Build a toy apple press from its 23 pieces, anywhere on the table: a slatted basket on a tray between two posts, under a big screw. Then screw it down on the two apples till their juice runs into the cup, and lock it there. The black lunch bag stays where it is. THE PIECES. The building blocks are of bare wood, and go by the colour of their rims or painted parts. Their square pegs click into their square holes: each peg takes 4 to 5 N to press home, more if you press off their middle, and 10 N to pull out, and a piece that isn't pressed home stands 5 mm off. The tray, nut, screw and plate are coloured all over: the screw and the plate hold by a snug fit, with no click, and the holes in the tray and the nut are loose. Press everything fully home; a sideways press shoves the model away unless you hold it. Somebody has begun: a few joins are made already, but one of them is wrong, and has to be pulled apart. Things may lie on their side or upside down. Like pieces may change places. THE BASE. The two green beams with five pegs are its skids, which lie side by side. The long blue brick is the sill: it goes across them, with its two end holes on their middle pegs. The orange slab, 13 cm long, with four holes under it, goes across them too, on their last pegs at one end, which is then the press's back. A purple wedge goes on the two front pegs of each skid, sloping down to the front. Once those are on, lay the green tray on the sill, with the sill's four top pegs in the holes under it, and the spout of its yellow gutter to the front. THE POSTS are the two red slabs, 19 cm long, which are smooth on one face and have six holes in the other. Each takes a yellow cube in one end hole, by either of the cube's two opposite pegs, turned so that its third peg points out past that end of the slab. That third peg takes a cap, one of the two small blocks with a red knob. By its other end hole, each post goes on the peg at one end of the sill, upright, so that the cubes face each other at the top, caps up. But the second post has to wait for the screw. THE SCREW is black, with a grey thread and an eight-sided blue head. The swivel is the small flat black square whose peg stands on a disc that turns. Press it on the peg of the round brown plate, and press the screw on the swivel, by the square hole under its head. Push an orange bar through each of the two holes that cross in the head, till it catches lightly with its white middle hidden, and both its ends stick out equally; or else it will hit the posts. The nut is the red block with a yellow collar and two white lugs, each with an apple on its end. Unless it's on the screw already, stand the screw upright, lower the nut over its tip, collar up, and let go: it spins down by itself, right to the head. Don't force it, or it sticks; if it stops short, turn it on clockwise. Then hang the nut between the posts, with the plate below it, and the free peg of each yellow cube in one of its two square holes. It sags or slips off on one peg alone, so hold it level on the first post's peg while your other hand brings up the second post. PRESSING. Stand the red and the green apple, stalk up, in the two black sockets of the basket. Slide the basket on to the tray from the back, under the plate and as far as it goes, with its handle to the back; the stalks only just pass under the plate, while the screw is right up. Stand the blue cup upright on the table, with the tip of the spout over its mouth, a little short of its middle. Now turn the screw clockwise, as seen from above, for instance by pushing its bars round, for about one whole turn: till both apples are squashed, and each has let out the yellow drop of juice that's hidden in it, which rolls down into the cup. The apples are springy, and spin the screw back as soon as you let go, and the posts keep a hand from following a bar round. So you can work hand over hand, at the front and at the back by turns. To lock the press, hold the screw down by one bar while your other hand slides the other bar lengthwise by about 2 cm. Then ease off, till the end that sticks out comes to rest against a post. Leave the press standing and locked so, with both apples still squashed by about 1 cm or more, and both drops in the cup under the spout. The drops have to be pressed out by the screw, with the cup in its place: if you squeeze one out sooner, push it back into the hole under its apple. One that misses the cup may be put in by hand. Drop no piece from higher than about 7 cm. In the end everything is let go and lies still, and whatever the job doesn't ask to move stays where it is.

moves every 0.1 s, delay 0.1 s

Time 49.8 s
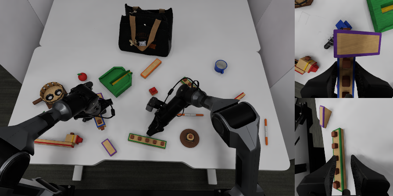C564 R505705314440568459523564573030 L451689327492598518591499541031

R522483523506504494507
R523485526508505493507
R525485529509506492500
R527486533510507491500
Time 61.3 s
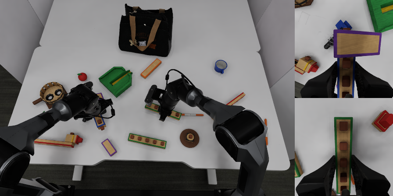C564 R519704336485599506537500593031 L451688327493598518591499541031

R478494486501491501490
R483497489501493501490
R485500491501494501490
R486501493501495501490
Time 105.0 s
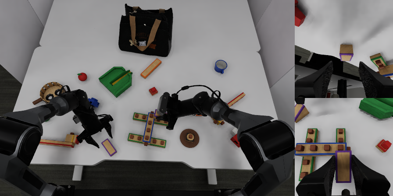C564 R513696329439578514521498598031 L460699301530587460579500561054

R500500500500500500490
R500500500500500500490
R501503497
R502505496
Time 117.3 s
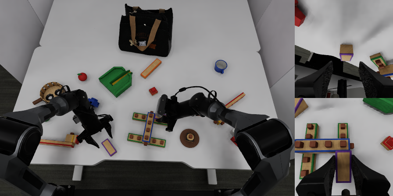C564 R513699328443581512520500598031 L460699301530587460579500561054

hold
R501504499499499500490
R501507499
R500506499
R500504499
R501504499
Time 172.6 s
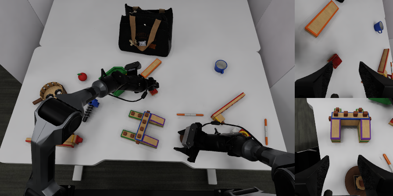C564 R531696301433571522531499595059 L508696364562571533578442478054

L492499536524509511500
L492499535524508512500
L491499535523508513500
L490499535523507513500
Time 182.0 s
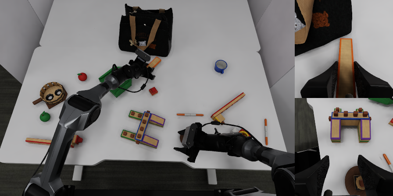C564 R530696301433571522531499595059 L506708397550564558576501434031

L500485498
L499472496499499499490
L495474482497495498490
L491484467494493498490
L491496463492492498490
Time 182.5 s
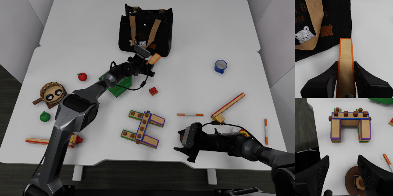C564 R530696301433571522531499595059 L505700395549563560577500437031

L491502462493491498490
L489502461494490497490
L487501460495490498490
L487500459496490498490
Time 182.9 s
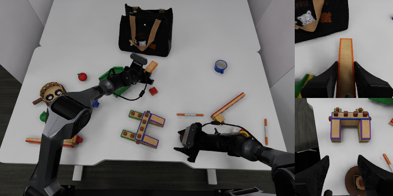C564 R530696301433571522530499595059 L502699382544567559583495444031

L486499459497489498490
L487499459497489498490
L487499458498489499490
L486500458498490500490
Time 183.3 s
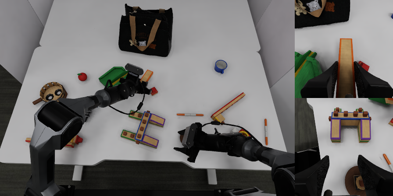C564 R530696301433571522531499595059 L497697368539568562588492453031

L485501458499491500490
L485501458499492501490
L485501458500492501490
L486500458500493501490
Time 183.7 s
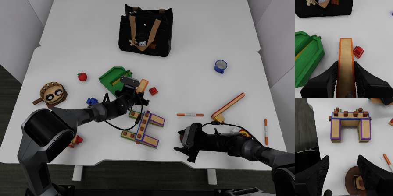C564 R530696301433571522531499595059 L493696354533569565592493461031

L485500458501494501490
L484501458501494501490
L484501458502494502490
L484501459502495502490
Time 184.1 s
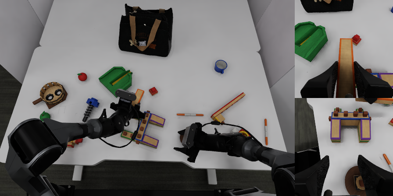C564 R530696301433571522531499595059 L489695340528568568594496465031

L485501462502497502490
L486502467502497502490
L490502479
L491507484
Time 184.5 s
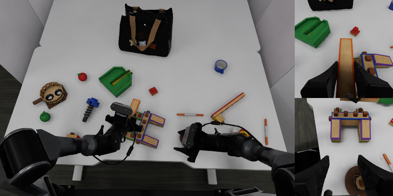C564 R530696301433571522530499595059 L485694328526566571594499467031

L491511487
L492513487500499501490
L494511491
L496513495
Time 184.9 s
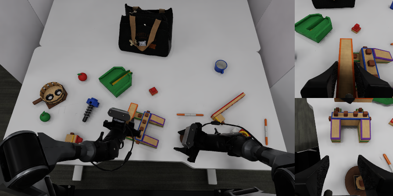C564 R530696301433571522530499595059 L483695324525565572595498469031

L496515497
L496517497
L496517497
L496517497
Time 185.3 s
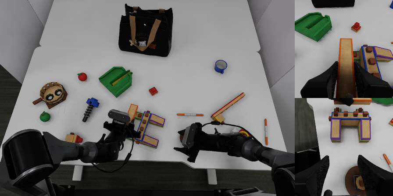C564 R530696301433571522530499595059 L483697324525564572595498469031

L496516497
L495513497
L495510497
L495508497
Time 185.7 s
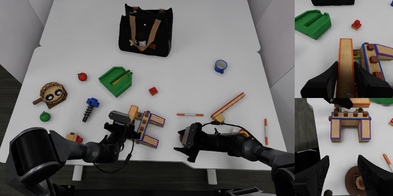C564 R530696301433571522530499595059 L484699324525564572595498469031

L495508497
L495508497
L495508497
L495508497
L495508497
L495508497
L495508497
L495508497
L495508497
L496507498
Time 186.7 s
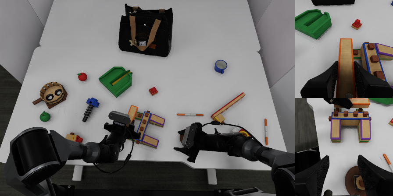C564 R530696301433571522530499595059 L483700324525565572595499469031

L498504499
L499502500
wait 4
L499502499
L499502497500499499490
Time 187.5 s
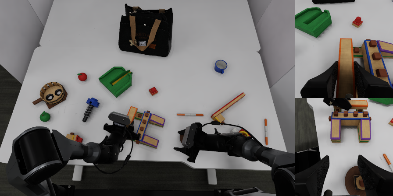C564 R530696301433571522530499595059 L482701323524565572595500468031

L499503497
L500503498
L501502499
hold
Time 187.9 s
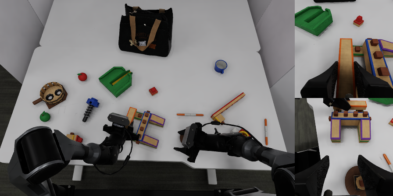C564 R530696301433571522530499595059 L482702323524565572595499470031

hold
hold
L501502499
L501503498
L500504498
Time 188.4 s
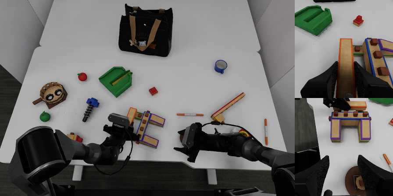C564 R530696301433571522530499595059 L482703323524565572595499469031

L500504498
L500505499
L499506499
L500507498498501500490
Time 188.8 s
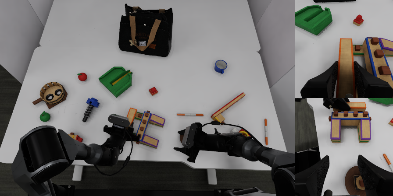C564 R530696301433571522530499595059 L482704323524565573595499469031

L499506498
L499504498
L499503499
L499503499
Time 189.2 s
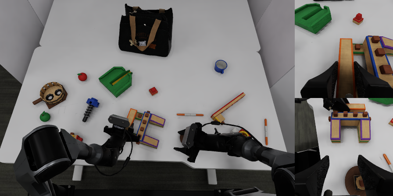C564 R530696301433571522530499595059 L482705322525565572595498469031

L499503499
L499503499
L499503499
L499503498
L499503498
L499503499
L499503499
L499503498
L499503498
L499503498
L499503498
L499503498
L499502499
L499502499
L499502499
L499502499
L499502499
L499502499
L499502499
L499502499
L500502498
L500502498
L497511494496500502490
L493519490493500504490
L490526485490500505490
L488532480487500506490
L487534477486500507490
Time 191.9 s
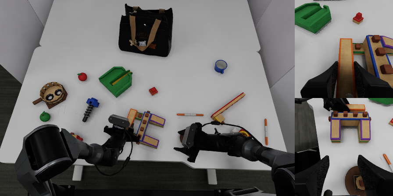C564 R530696301433571522530499595059 L482705322525565572595498469031

L486535475484500507490
L486533476485500507490
L486532476485500507490
L487532476485500507490
L487532476485500507490
L491524482489500505490
L495517489493500503490
L499505498498499500490
L504492507504499498490
L503494505503499499490
L501497503
L501497503
L501497503
L501497503
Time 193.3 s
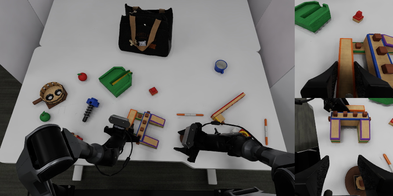C564 R530696301433571522530499595059 L482706322525566571595499468031

L501497503
L501497503
L501497503
L501497503
L501498503
L501498503
L501497503
L501497503
L501497503
L501498503
L501497503
L501497502
L501498502
L501497503
L501497502
L501498502
L501498502
L501497503
L501497503
L501498502
L503498501501497499490
L505498499501495499490
L506498497501493499490
L507498495501492499490
L508498494501493499490
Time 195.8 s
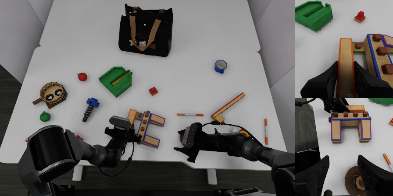C564 R530696301433571522530499595059 L483706322521565573596499474031

L508498494500493499490
L509498494500493499490
L509498493500493498490
L509498493500493498490
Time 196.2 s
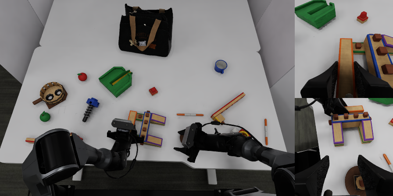C564 R530696301433571522530499595059 L484706320514565574598499482031

L509499493500493499490
L509498493500493499490
L509498492500493499490
L509499492500494499490
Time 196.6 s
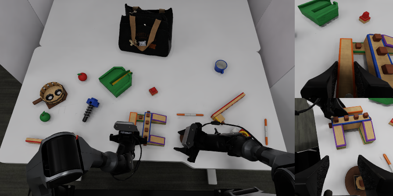C564 R530696301433571522530499595059 L486706318508565575600499490031

L508499492500494498490
L505498495500495499490
L502498498501496499490
L502498500
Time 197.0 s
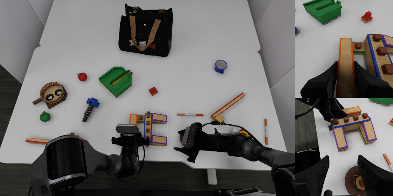C564 R530696301433571522530499595059 L487706317503565576600499497031

L502497500
L502498500
L502498500
L502498500
L502497500
L502497500
L502498500
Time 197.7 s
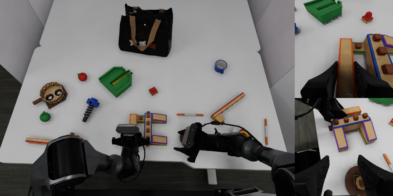C564 R530696301433571522530499595059 L487706316502565576600499498031

L502498500
L502498500
L502498500
L502498500
L502498500
L502498500
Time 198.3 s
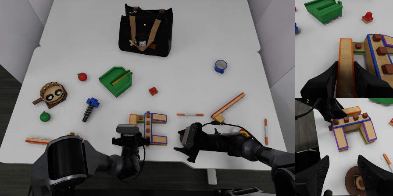C564 R530696301433571522530499595059 L487706316502565576600499498031

L502498500
L501498500
L501498501
L501498500
L501498500
L501498500
L501498501
L501498500
L501498500
hold
L501498500
L502498501500500499519
L502499501500500499519
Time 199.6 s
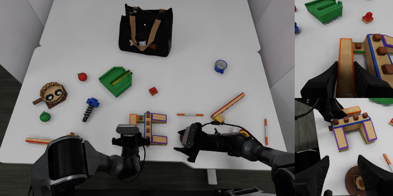C564 R530696301433571522530499595059 L487706316502565576600499499032

L502489489502504501516
L501480477503508504500
L499472470504512506500
L495468470505513507500
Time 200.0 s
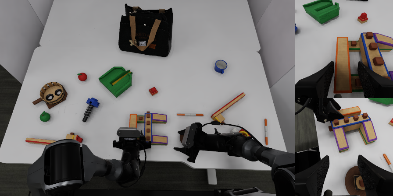C564 R530696301433571522530499595059 L489703311506564577600499494049

L490475491502514502500
L486484512498515497500
L484491529494515495507
L486495536492516494507
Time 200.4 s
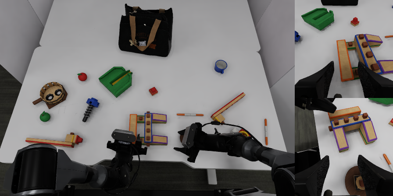C564 R530696301433571522530499595059 L486695309516563576598499480051

L489496534493516494500
L488497534493516498500
L487497534493517502500
L487497534494517504500
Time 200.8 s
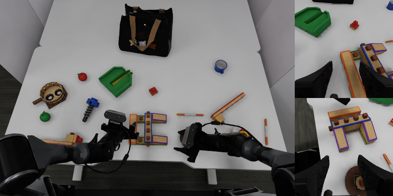C564 R530696301433571522530499595059 L482695322531569566594490467056

L488494537495518508500
L487493539496519512500
L490496526497515511500
L489502525495512512508
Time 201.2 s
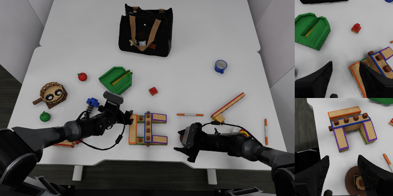C564 R530696301433571522530499595059 L479693335536575556588493453056

L488505529493511513508
L486504533493511514500
L483504536492509513507
L482505537491508512506
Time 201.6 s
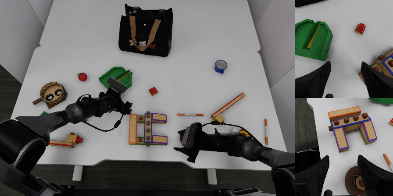C564 R530696301433571522530499595059 L478694345534582546582499442065

L483506536490508511500
L486505527492507509500
L486504522493507507500
L487503519494507506500
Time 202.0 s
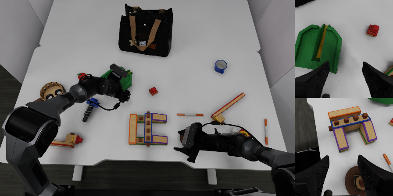C564 R530696301433571522530499595059 L475696357529589536578500438069

L488502518495507506500
L489502516496506505500
L489501513497505504500
L490501510498505504500
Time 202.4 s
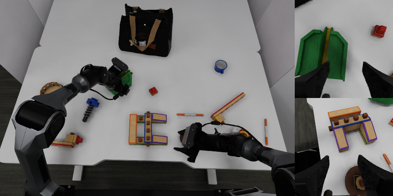C564 R530696301433571522530499595059 L474697364527591530575500433069

L490501508498504503500
L490500508498504503500
L490500508498504503500
L490500508498504503500
